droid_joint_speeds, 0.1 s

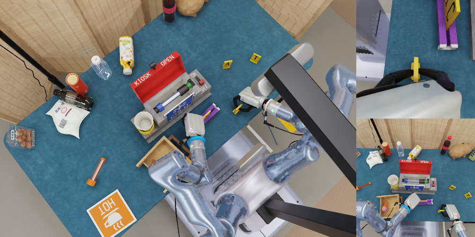R joints 17 -78 -5 -113 -66 71 -21, 261 -231 41, -2 50 -87, 100 5 0, 6, tips -2 85 126, 1 117 132, -11 89 83, -29 88 80, -49 93 78. L joints -96 -100 8 -111 12 79 53, 328 -14 53, 1 0 -100, 71 -71 1, 21, tips 8 72 133, 10 117 139, 16 85 84, 33 86 78, 51 92 73. Camera 204 194 1292, 16 -15 -98, -66 -75 1

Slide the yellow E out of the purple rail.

[-0.05, -0.07, 0.00, 0.05, -0.02, 0.04, -0.04, 0.73, 0.000, 0.000, 0.000, -0.001, 0.014, 0.007, 0.000, 0.000, 0.000, 0.000, 0.000, 0.000, 0.000, 0.000, 0.000, 0.00, 0.00, -0.02, 0.00, 0.04, 0.04, -0.02, 1.00, 0.000, 0.000, 0.000, 0.000, 0.000, 0.000, 0.000, 0.000, 0.000, 0.000, 0.000, 0.000, 0.000, 0.000, 0.000]
